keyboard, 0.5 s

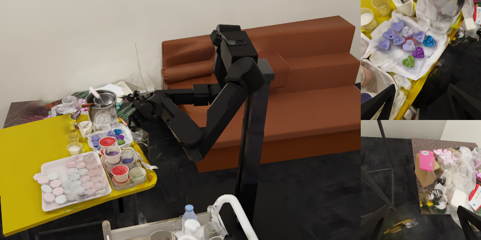R -259 1274 1941, -83 56 1, -7 -13 99, 99. L -203 1086 1567, -54 79 30, 50 2 86, 75. Base. Camera 1216, 0 56 83, 100 0 0

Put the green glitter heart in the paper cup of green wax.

L> a39 f39 s2 k5 e17 l8 x31
